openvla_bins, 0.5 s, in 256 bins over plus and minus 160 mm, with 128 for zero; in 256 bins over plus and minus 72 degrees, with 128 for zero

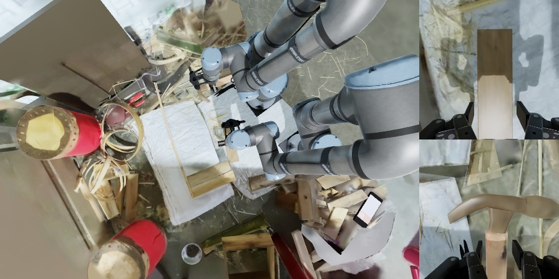R 5 -289 1003, 0 3 100, -37 -93 3, 48. L 110 13 1006, 0 4 100, 98 -18 0, 65. Camera 1024, 0 -4 -100

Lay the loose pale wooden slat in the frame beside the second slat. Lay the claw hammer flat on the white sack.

128 129 129 128 128 128 24 129 128 130 128 128 128 73
